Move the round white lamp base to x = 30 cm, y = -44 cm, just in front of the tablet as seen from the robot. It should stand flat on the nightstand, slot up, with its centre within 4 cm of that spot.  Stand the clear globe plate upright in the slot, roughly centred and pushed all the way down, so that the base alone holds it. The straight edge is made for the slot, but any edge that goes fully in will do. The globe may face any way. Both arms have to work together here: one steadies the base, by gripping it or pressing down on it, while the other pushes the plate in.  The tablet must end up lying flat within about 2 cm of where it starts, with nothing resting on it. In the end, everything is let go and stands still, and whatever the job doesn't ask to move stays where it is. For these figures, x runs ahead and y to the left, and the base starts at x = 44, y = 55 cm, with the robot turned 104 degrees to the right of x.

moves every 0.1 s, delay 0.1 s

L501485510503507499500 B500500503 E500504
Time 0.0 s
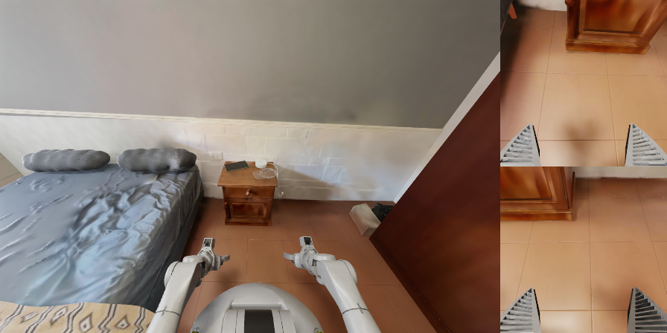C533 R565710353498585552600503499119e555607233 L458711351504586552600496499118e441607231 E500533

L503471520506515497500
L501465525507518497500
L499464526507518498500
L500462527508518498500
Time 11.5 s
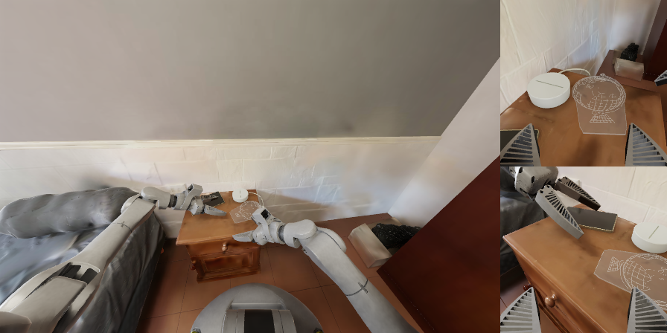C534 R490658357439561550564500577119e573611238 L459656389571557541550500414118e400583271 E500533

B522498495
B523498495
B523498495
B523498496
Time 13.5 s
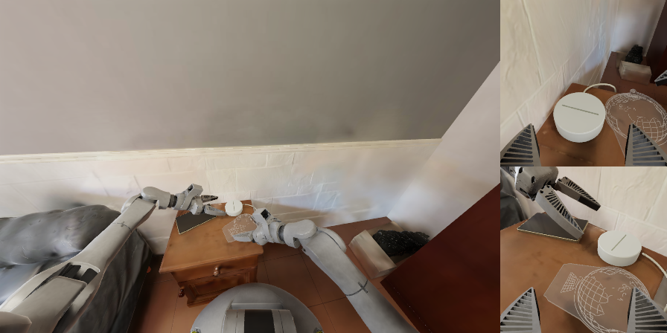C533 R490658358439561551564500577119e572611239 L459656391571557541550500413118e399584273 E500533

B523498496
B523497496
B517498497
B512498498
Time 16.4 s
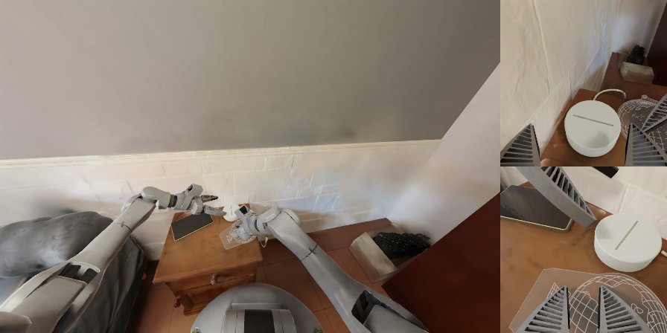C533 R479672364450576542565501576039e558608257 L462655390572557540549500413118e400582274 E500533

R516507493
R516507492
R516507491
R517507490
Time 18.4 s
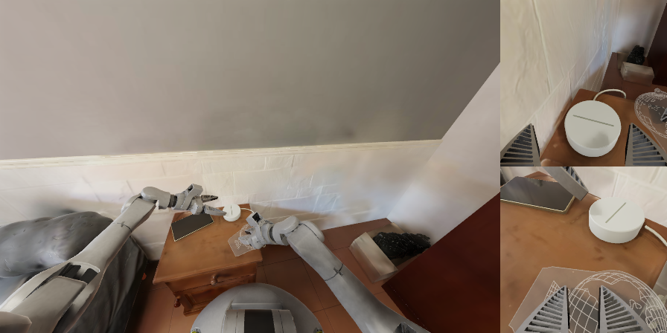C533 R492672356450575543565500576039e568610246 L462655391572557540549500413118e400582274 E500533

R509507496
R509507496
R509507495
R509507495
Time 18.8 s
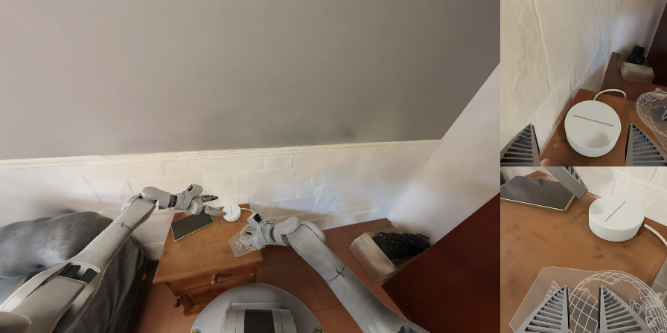C533 R493672355450575543565500576039e568610245 L462655391572557540549500413118e400582274 E500533

R509507495
R509507496
R509507496
R509507495
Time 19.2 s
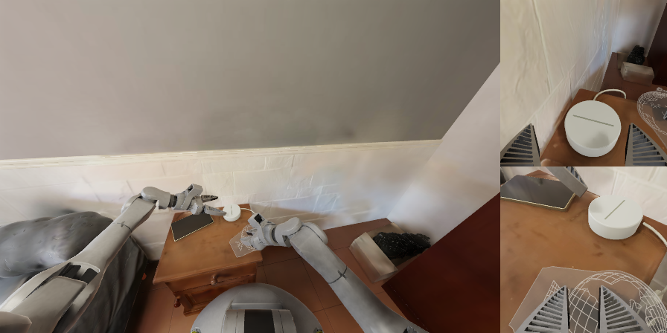C533 R494672355450575543565500576039e569610244 L462655391572557540549500413118e400582274 E500533

R508507496
R507507496
R506507497
R506507497
R506507497
R506507497
R506507497
R506507497
R507491497
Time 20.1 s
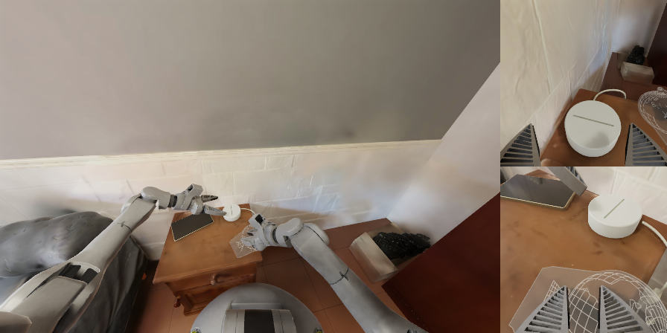C533 R494672354450575543565500576039e570610244 L462655391572557540549500413118e400582274 E500533

R508475497498502499500
R510476499499505504500
R513486500499507508500
R511496493498507509500
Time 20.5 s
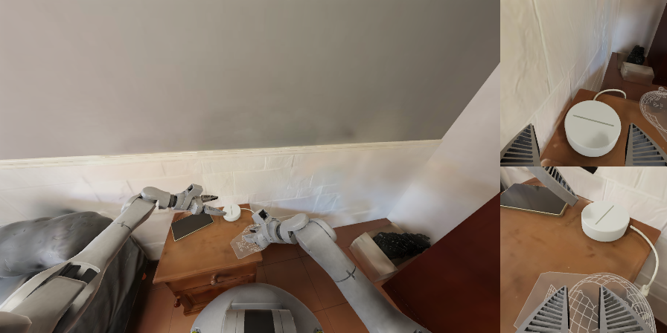C533 R499665354450574544569504572039e570610242 L462655391572557540549500413118e400582274 E500533

R509497492498507510500
R510498492498508510500
R511499492498508511500
R505500494498505507500
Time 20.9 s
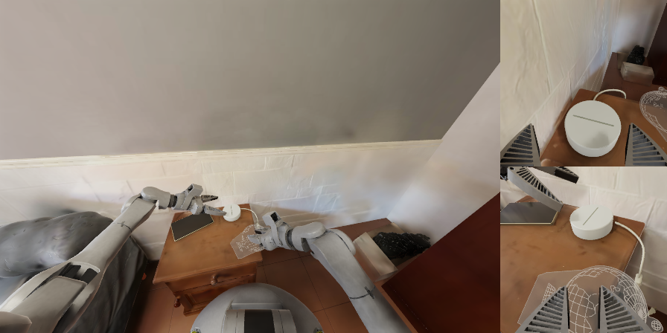C533 R504663352446569548575514565039e568610233 L462655391572557540549500413118e400582274 E500533

R506500494498505507500
R509497495498507509500
R512498494498508510500
R506499494499505507500
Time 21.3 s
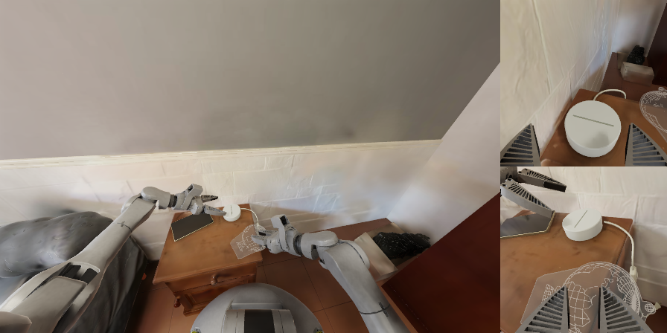C533 R508662350443563553579525556039e565609225 L462655391572557540549500413118e400582274 E500533

R507499495499505507500
R510497496498507509500
R513499495498509510500
R507500495498505507500
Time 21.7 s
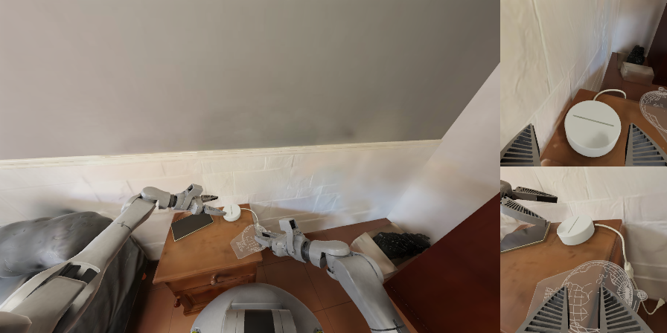C533 R513661349441557558580534549039e562608219 L462655391572557540549500413118e400582274 E500533

R507500495498505507500
R511498496498507509500
R513499494498509510500
R508500496499506506500
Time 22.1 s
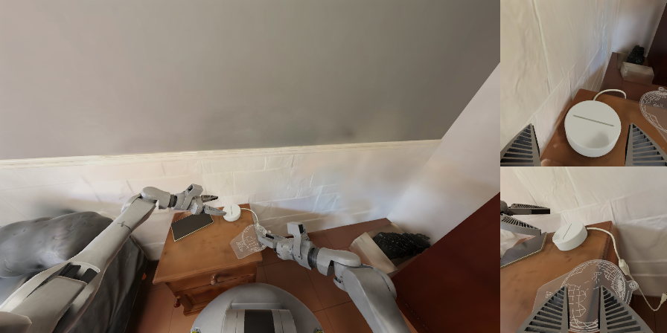C533 R517660347440551562580544541039e558606214 L462655391572557540549500413118e400582274 E500533

R507500496499505506500
R510498497499506508500
R512499496498507509500
R510499496498506508500
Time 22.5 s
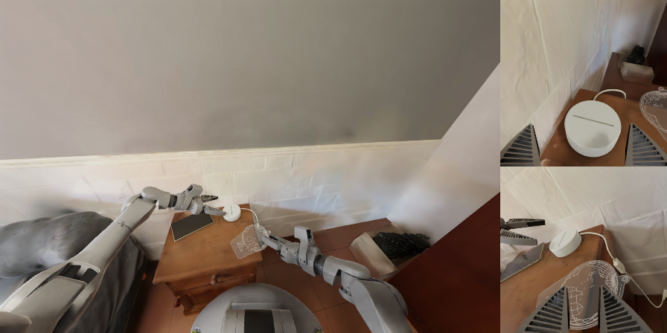C533 R520660346441547565579550535039e555605211 L462655391572557540549500413118e400582274 E500533

R508499496499506507500
R508499497499505506500
R508499497499505506500
R507499498499505505500
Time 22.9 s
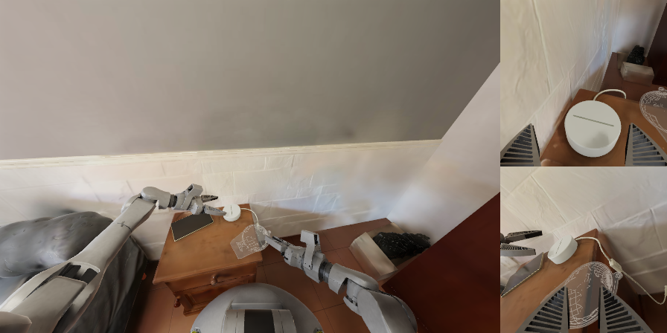C533 R524659345442542569576559528039e551603208 L462655391572557540549500413118e400582274 E500533

R506500498499504505500
R506500498499503504500
R505500498499503503500
R505499498499503503500
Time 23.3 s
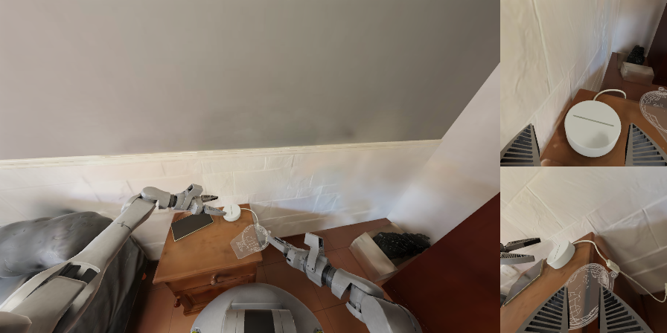C533 R525659344443540571574563524039e549603207 L462655391572557540549500413118e400582274 E500533

R506499499500503503500
R505499499500503503500
R504499499499502503500e504499497
R504500499499502503500e506500497
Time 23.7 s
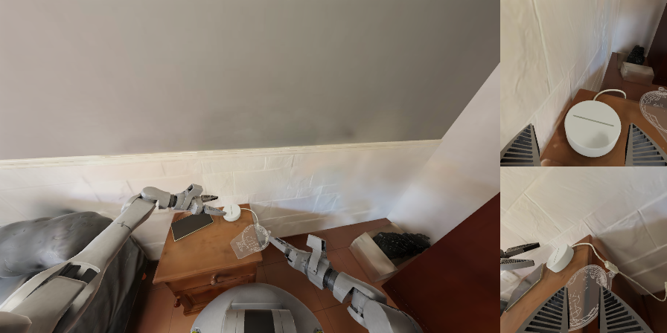C533 R527658344444538573572566522039e548602206 L462655391572557540549500413118e400582274 E500533

R506503498499502502500
R506502499
R505500499500502502500
R504500499500502502500
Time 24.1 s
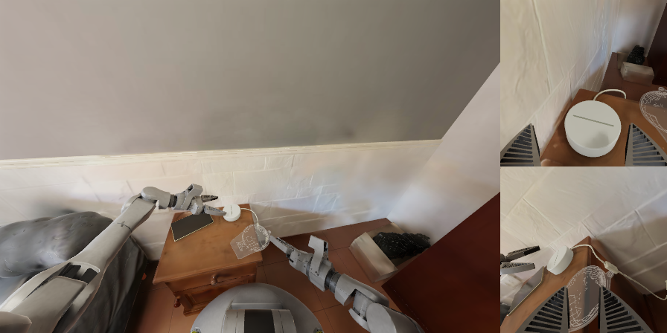C533 R528658343444537574571568520039e549602205 L462655391572557540549500413118e400582274 E500533

R504500499499502502500
R504499499499502503500
R504500499499502503500e505499496
R503501498500502502500e506499495
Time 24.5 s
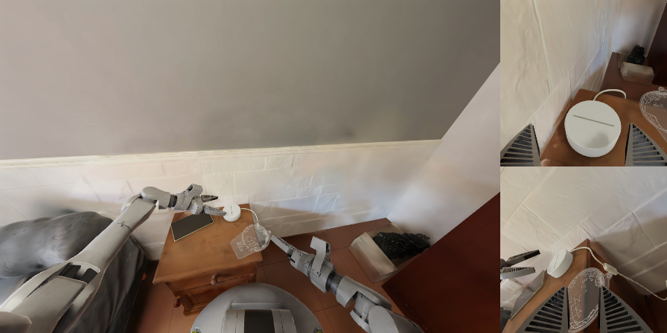C533 R529657343445535576568571517039e548601205 L462655391572557540549500413118e400582274 E500533

R504502498500502501500
R502501498
hold
R502501500
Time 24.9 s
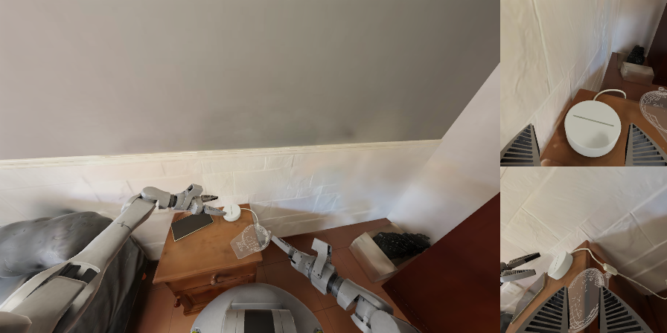C533 R530658343445534576568571516039e549601204 L462655391572557540549500413118e400582274 E500533

R502501500
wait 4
R499505500498500507500 L503505499
R497510500496500514500 L506510498500501500500
R496510501497500512500 L506511497
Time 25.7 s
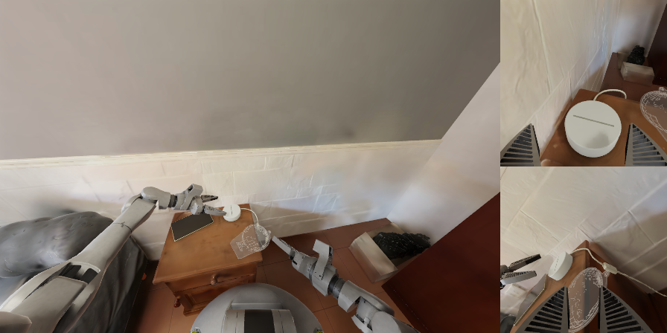C533 R530660342443531576561578514039e550602206 L463657390572557539548500412118e401583274 E500533

R496510502497500512500 L506511498
R496511502496500516500 L507512498e500498504
R496509502497500512500 L507510498e499496505
R496509502497500512500 L501507501500501500500
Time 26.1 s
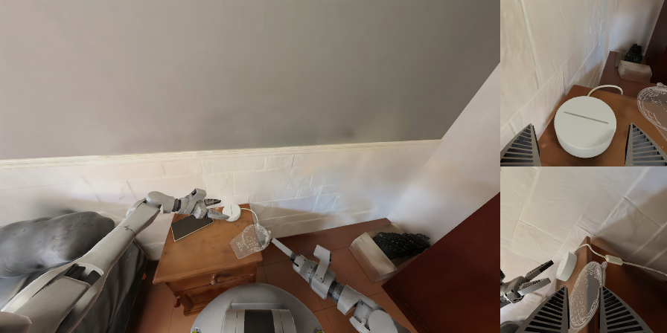C533 R529664342439524575546588510039e551605212 L466662388572558539548500412118e402583275 E500533

R496511501497500516500e511508519 L504507502
R497510501497500512500e510506515 L506504502
R497510502497500511505 L507505501
R494509502497499516505 L507508501
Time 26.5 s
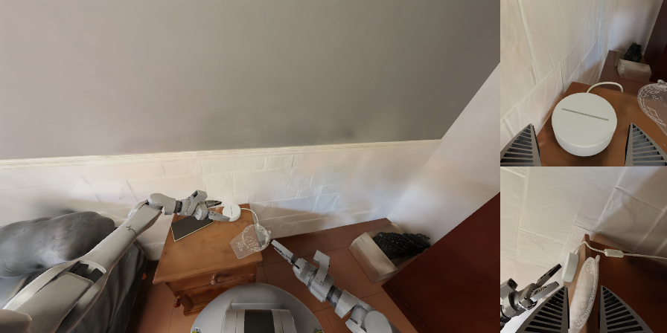C533 R528668342436514575529596506041e554607219 L467664389573557538547499412118e402583276 E500533

R496509501497499512500 L506506501
R497508504497500511500 L506506502
R495509504497500514500 L507508503
R496508504498500510500 L506506502
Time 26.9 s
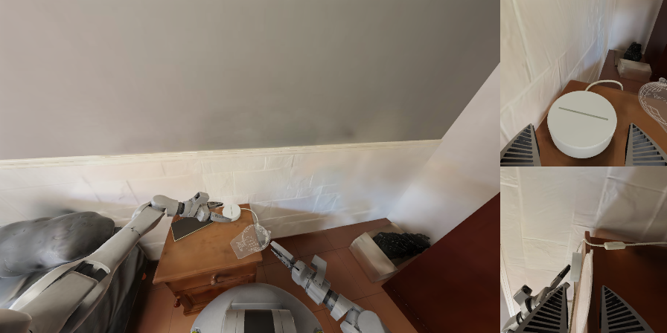C533 R526673342434505575509600502043e556609227 L469667389572557538547499412118e404584277 E500533

R494503508499500505500 L505502503e500497505
R491500510500499504500 L504502503e500496506
R489500510500499504500 L501501505
R490501510500499503500 L502501504
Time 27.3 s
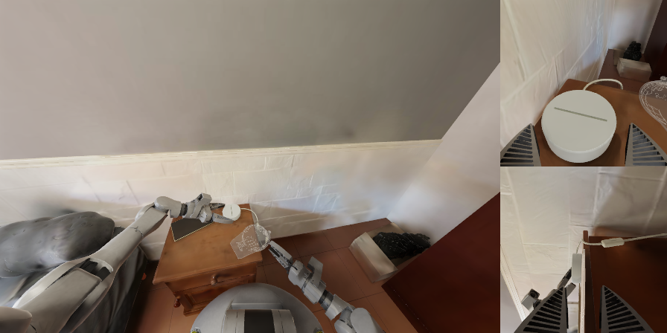C533 R524674345434501575502600500043e557610234 L471669389572558538547499412118e404583279 E500533

R491501509 L503501503
R491500508 L503501503
R491499507 L503500503
R490500505 L503500502
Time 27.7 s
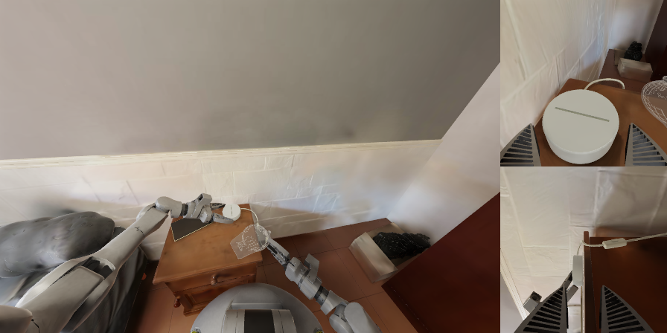C533 R523674348434500575500600500043e557610237 L471670389573557538547499412118e405583280 E500533

R491501505 L502501502
R492501504 L502501502
R492501504 L502500502
R492501504 L502500502
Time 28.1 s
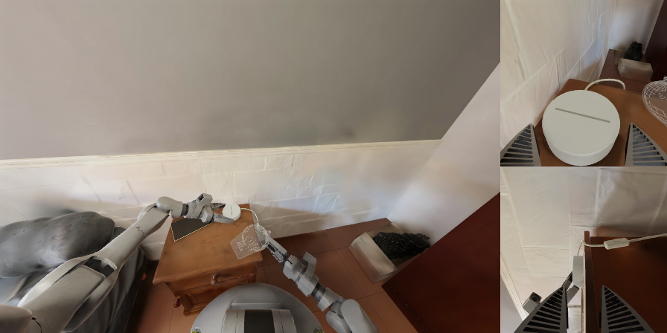C533 R521674350434500575500600500043e556610239 L472670390573557538547499412118e405583280 E500533

R493501503e503500501 L502501502
R493501503e503500500 L502501502
R498502503 L502500501
R497501503 L502500501
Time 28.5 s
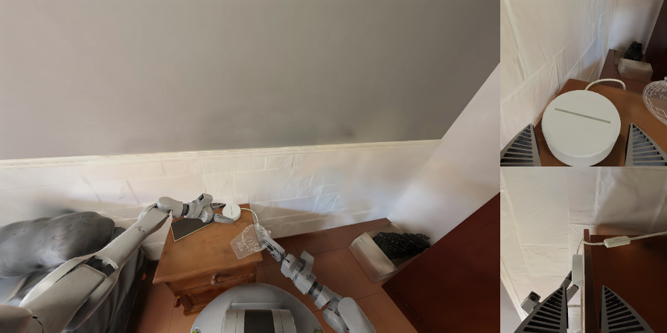C533 R519675351434500575501600500043e556610239 L472670390573557538547499412118e406583280 E500533

R496499503 L502500501
R496499503 L502501501
R496499503 L502501501
R495499503
